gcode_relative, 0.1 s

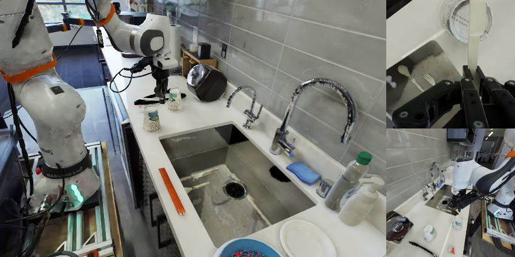R 364 265 336, 3 -1 -100, 52 86 1, 10. Camera 138 -600 809, 33 75 -57, 93 -37 5

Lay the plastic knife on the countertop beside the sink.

G91 G1 X0.0 Y-0.4 Z-0.5 A0.0 B0.2 C0.0 S0.2
